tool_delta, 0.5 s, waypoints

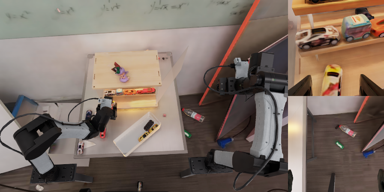R 371 635 387, -2 88 48, 100 0 4, 98. L -180 892 425, 14 47 87, 99 -1 -15, 55. Camera 956, 1 88 47, 100 -1 0

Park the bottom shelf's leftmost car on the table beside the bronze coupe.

R500500500500500500501 L468496512503492506501
